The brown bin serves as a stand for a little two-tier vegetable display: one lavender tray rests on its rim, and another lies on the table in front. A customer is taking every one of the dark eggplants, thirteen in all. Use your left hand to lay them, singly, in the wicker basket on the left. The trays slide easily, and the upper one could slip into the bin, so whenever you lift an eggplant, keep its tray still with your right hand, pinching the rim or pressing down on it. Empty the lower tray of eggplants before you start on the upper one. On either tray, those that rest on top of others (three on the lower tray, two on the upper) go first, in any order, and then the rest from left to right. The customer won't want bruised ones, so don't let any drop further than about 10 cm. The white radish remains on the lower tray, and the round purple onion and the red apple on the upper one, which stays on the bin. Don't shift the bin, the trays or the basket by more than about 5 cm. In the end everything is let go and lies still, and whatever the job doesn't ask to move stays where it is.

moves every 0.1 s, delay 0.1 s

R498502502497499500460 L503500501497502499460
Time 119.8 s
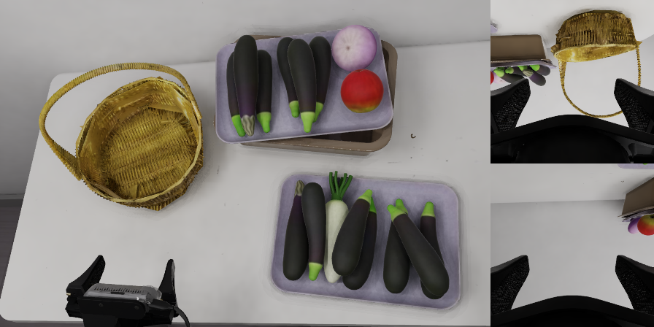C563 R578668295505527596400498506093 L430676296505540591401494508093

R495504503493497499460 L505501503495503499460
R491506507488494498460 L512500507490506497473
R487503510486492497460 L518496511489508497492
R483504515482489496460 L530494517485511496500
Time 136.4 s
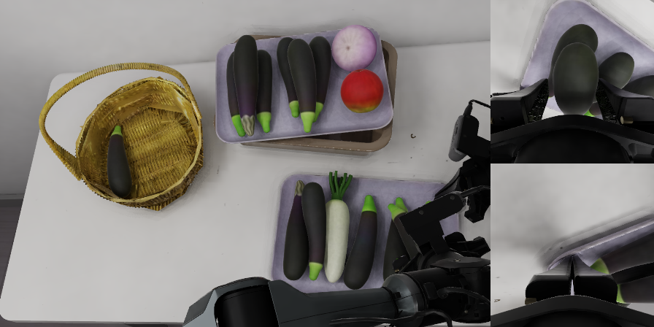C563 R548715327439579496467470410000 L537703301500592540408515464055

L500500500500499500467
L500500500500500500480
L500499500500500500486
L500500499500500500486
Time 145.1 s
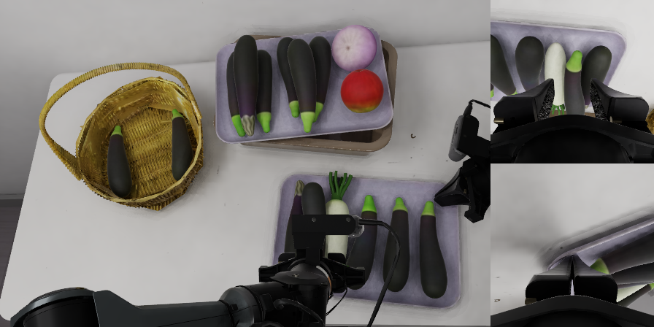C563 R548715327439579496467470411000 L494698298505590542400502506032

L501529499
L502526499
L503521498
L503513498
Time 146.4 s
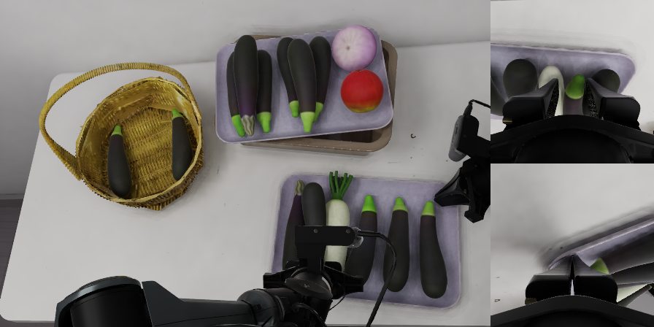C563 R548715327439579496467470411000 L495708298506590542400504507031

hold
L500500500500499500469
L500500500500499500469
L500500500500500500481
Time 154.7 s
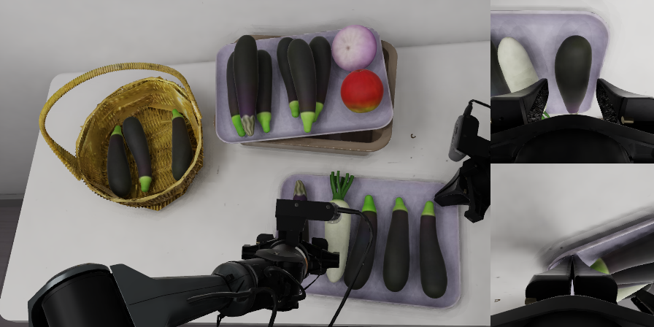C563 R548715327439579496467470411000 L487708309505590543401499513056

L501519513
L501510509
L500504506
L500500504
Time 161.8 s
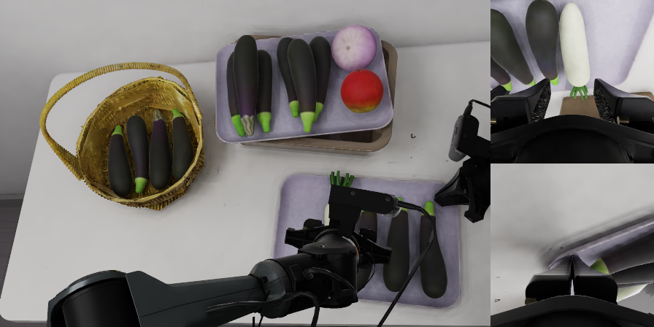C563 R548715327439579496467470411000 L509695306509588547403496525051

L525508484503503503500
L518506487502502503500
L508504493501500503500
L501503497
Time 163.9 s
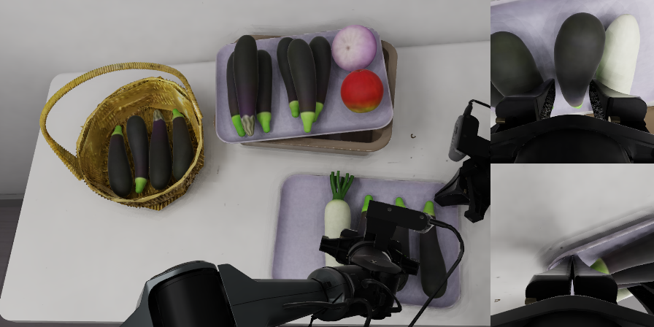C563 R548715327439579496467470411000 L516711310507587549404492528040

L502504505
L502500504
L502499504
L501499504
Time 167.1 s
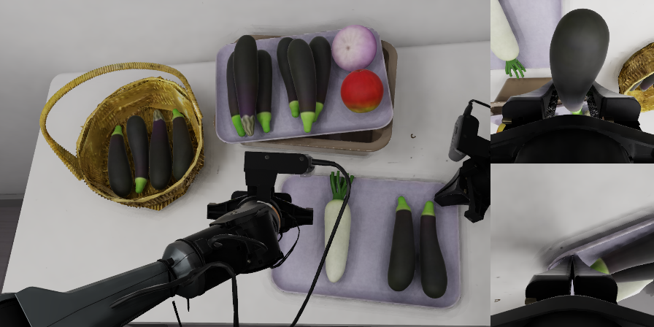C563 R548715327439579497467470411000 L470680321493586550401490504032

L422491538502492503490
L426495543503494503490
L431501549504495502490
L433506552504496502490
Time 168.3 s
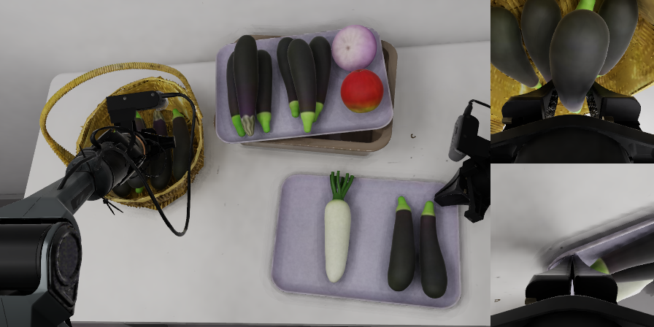C563 R548715327439579497467470411000 L417699357480582553402486484032

L500509509
L501506507
L501502506
L501501504
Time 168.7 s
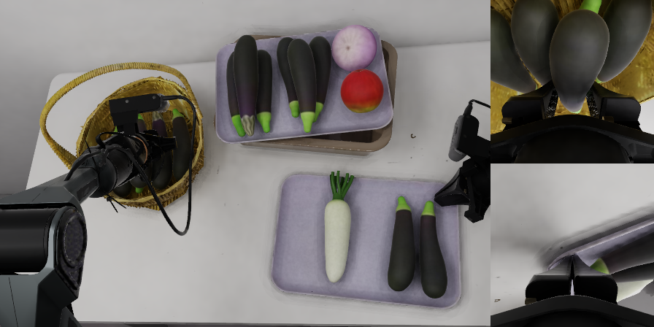C563 R548715327439579497467470411000 L417701358480582554402486484032

L501500504
L502500504
L501500503
L501500503
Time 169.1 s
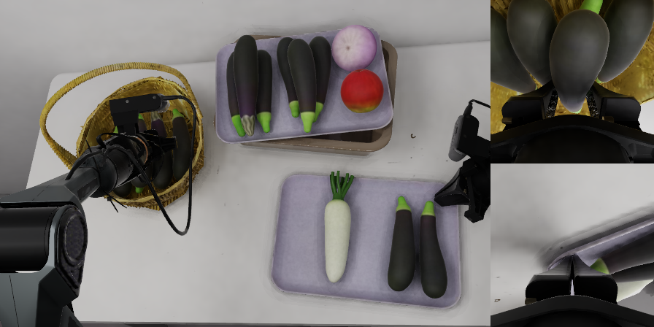C563 R548715327439579497467470411000 L417701359480581554402486484032

L502500503
L502500502
hold
hold
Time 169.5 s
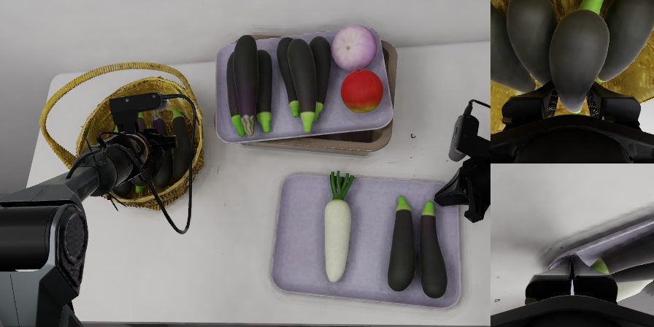C563 R548715327439579497467470411000 L417701359480581555402487484032

hold
L501499500500500500521
L501499500500500500521
L500496499500500500514
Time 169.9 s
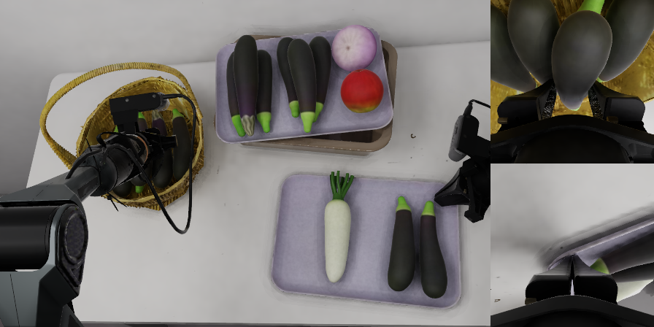C563 R548715327439579497467470411000 L417701359481581555402488484051

L498494498
L499486495
L500477493
L510467486500501501500
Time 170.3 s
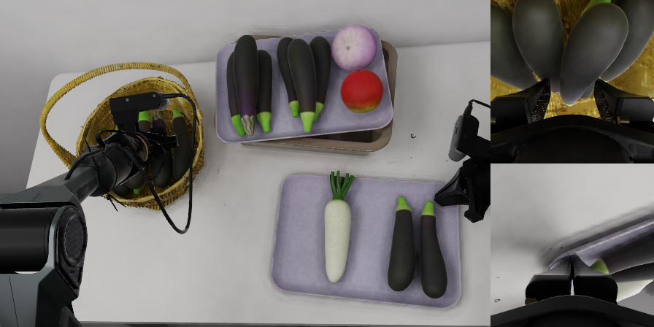C563 R548715327439579497467470411000 L418699359482581556402489485051

L520462478498502501500
L541468467495504500500
L559476460492506498500
L572487455491507496500
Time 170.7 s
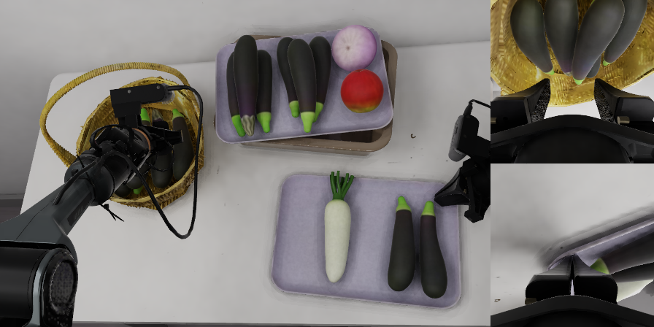C563 R548715327439579497467470411000 L429687352485582555401489489051

L576495454490507497500
L577503454491506496500
L577507454492505496500
L576509455493505496500
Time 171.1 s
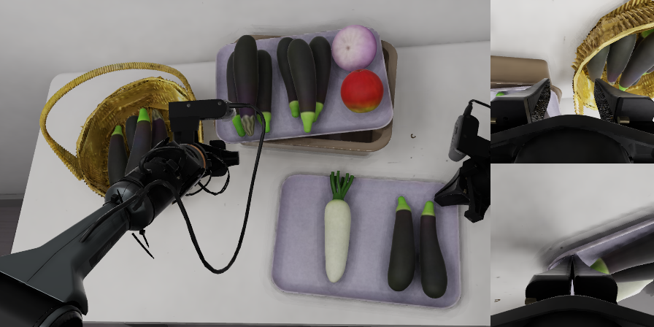C563 R548715327439579497467470411000 L456686338494587549400493500051

L575510456494505497500
L575511459495505497500
L575512460495505498500
L575512461496505498500
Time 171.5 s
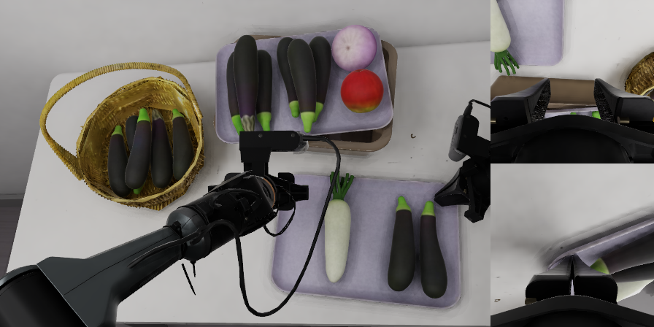C563 R548715327439579497467470411000 L483689324502590544400499508051

L574512461497506498500
L570512462498505498500
L566511464498505498500
L557509469499504499500
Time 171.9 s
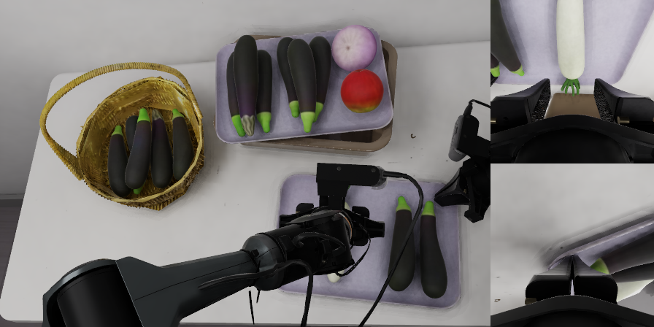C563 R548715327439579497467470411000 L509693311510590542401504516051

L550508472499503500500
L540507476499502500500
L533506480500502500500
L523505484
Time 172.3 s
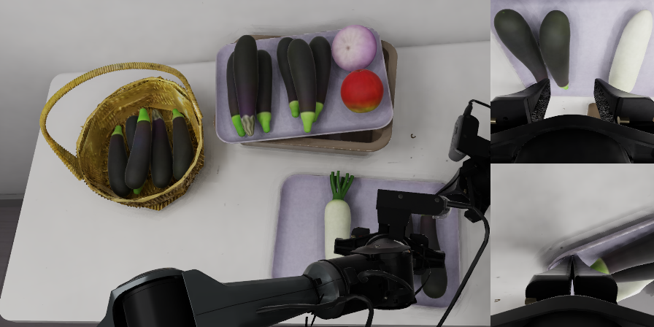C563 R548715327439579497467470411000 L527696302515590541402507521051

L516504488
L506502493
L500501496
L496500498
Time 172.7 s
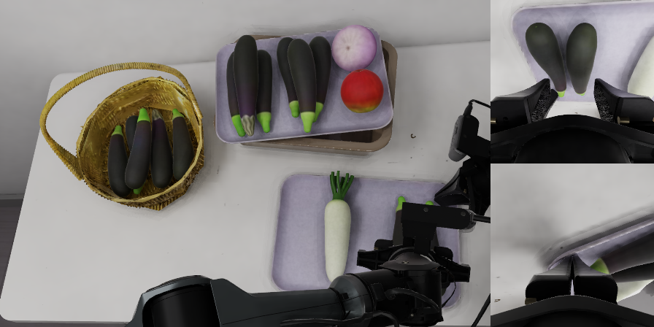C563 R548715327439579497467470411000 L531697300516590541402507521051

L495500498
L495500498
L495500498
L496500499
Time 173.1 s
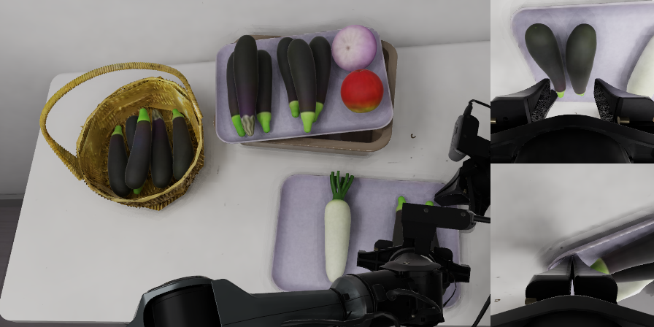C563 R548715327439579497467470411000 L531697300514590541402506520051

L498499499
hold
hold
hold
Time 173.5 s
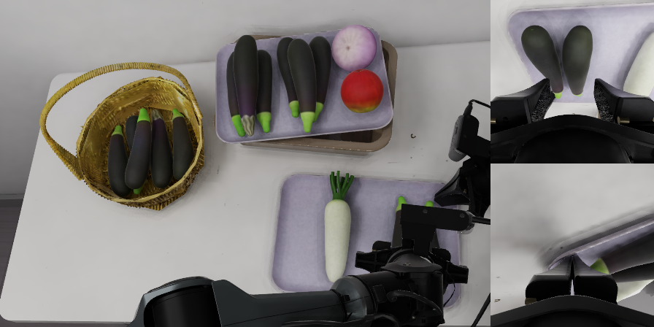C563 R548715327439579497467470411000 L530697299513590541402505520051

hold
L500515507
L501530515500501499500
L500537516
L498539515
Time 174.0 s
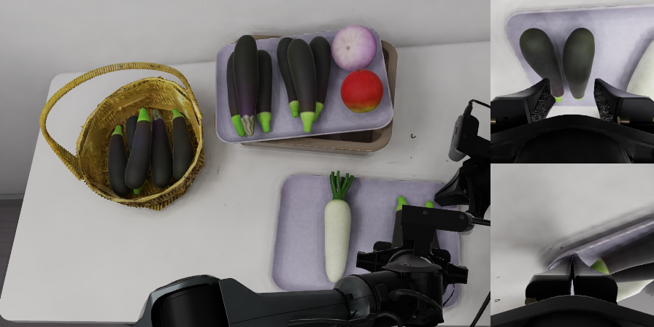C563 R548715327439579497467470411000 L530705302513590541402505521051

L498531511
L500524508
L500515505
L498509504
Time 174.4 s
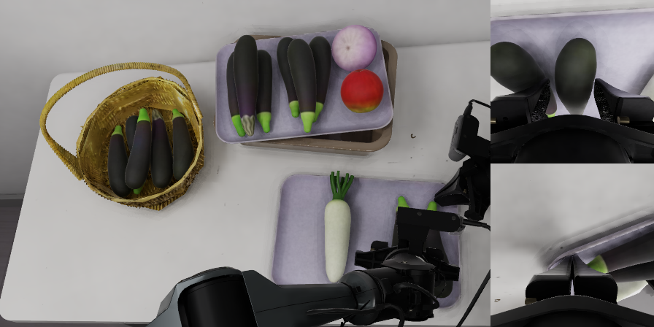C563 R548715327439579497467470411000 L531711303513590541402505521051

L498505504
L498504504
L498504504
L497504504
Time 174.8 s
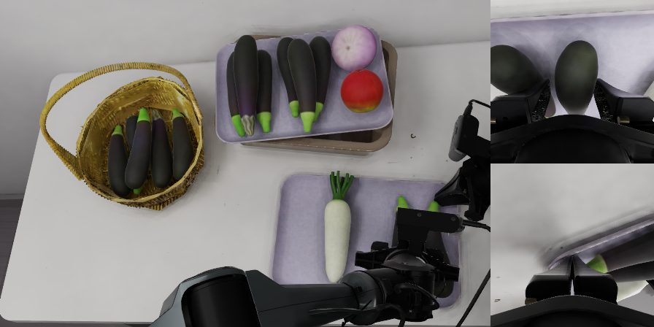C563 R548715327439579497467470411000 L531712304514590541402506521051

L497503503
L498502502
hold
hold
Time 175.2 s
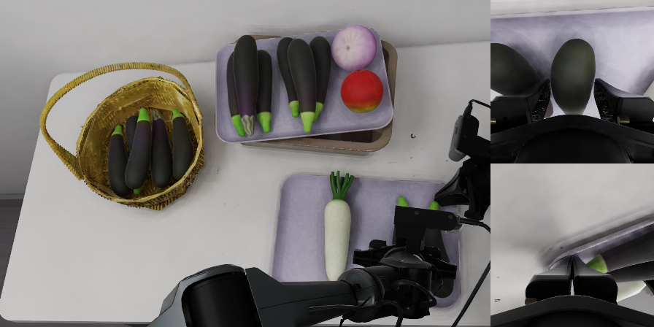C563 R548715327439579497467470411000 L530712304514590541402505521051

hold
hold
L500500500500500500469
L500500500500500500469
L500500500500500500482
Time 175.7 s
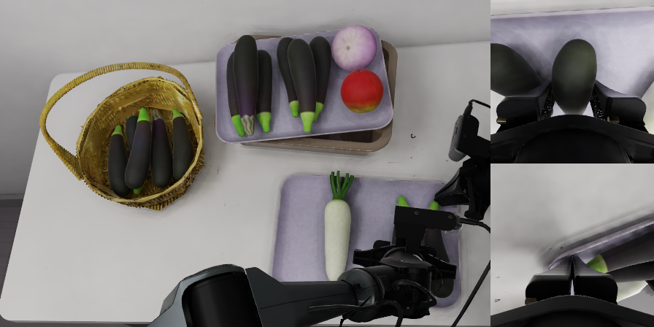C563 R548715327439579497467470411000 L530712304514590541402505521037

L500500500500500500484
L500500500500500500484
L500500500500500500484
L500491499
L500481498
L490466497500499500490
L481452496499497500490
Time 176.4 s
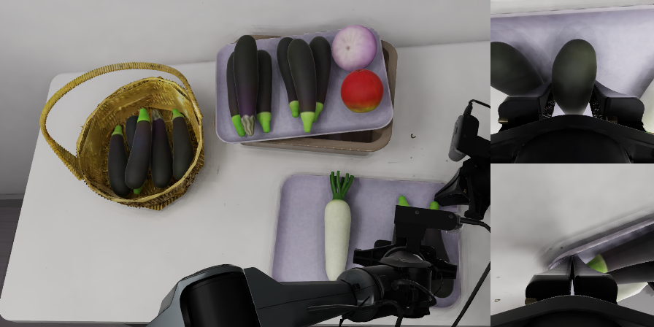C563 R548715327439579497467470411000 L530709304514590541402506521037

L460448497498494500490
L441450500497491501490
L425458502497488501490
L419463504498487501490
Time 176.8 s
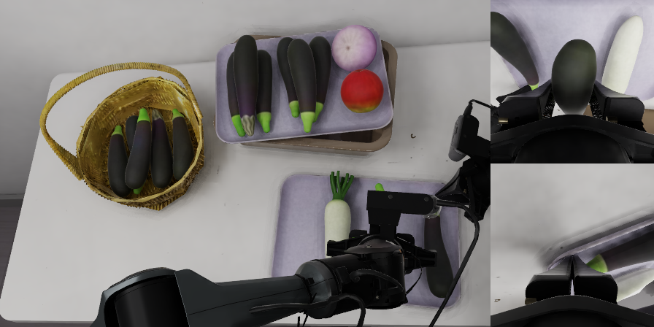C563 R548715327439579497467470411000 L511691305511591540401507511037

L416469506498487500490
L416472508498487500490
L416476513499488500490
L416479517499489500490
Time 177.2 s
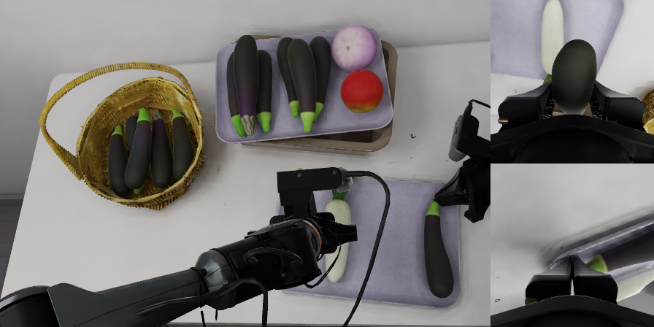C563 R548715327439579497467470411000 L486682310505591541400507497037

L418485525500490501490
L421489531500492501490
L426496540501494500490
L431500547502497500490
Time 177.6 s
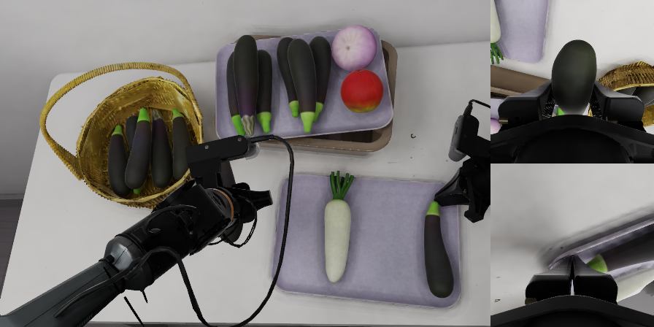C563 R548715327439579497467470411000 L457679321498592540401505484036

L439506554503500500490
L445511560503503501490
L456516561505505500490
L464521558506506500490
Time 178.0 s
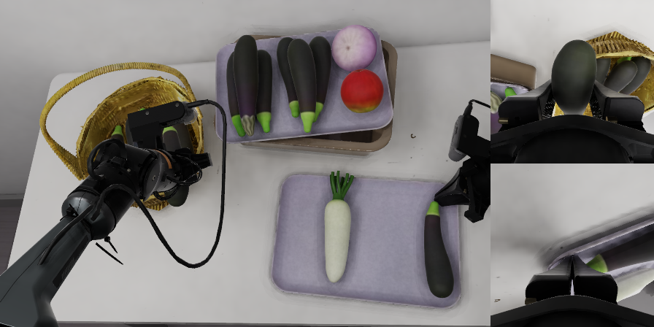C563 R548715327439579497467470411000 L436685341498591541401504485036

L476527548506505500490
L483531540506504500490
L492530530506503500490
L496528523505502500490
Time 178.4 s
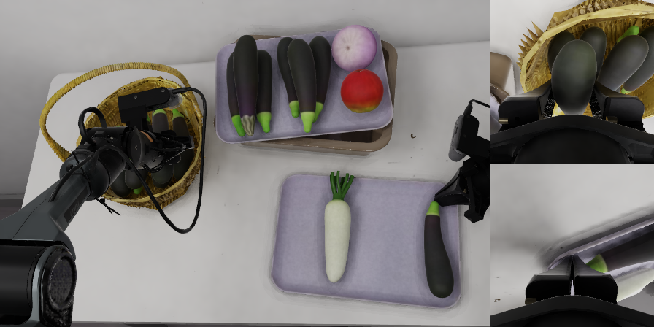C563 R548715327439579497467470411000 L431696351499590543401505489036

L500521517504501499490
L501516512503500499490
L501507508
L501503506
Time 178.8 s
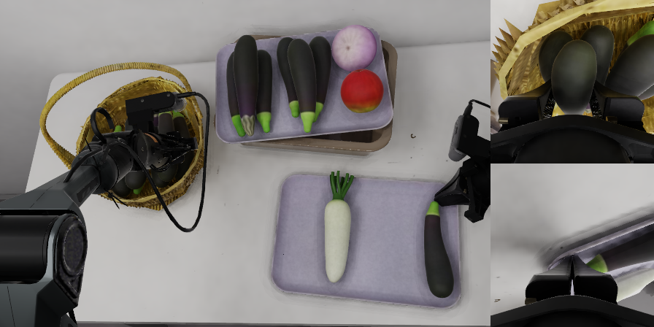C563 R548715327439579497467470411000 L431701355500589546401505490036

L501503503
L501503503
L501503502
L501503502
L501503502
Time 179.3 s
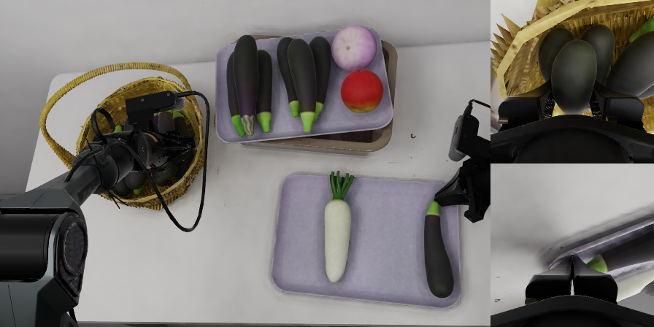C563 R548715327439579497467470411000 L431702355500588547401506490036

L500503501
L500503500
L500503500
L500502500
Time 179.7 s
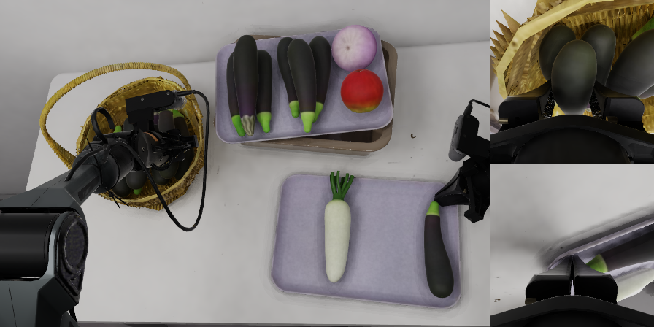C563 R548715327439579497467470411000 L431702356500588547401506490036

L500502500499500500516
L500501499499500500516
L500496497499500500512
L500491493
